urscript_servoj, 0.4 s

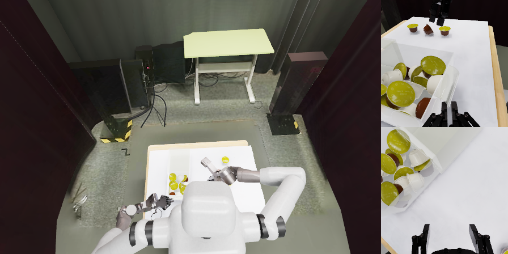R joints 71 46 -111 -112 102 29 -31, 336 -60 128, 21 38 -90, 62 -76 -17, 64. L joints 20 48 24 -81 -22 -32 -49, 243 169 75, 25 -91 -34, -96 -27 0, 7. Camera -109 47 1405, 57 -2 -82, -5 -100 -2
servoj([1.2464, 0.8033, -1.9311, -1.9579, 1.7787, 0.4986, -0.5353]) # right
rq_move(23) # right
servoj([0.3466, 0.8440, 0.4157, -1.4182, -0.3791, -0.5651, -0.8512]) # left
rq_move(231) # left

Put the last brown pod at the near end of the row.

servoj([1.1912, 0.3840, -1.7807, -1.6956, 1.9922, 0.6514, -0.6852]) # right
rq_move(25) # right
rq_move(255) # left
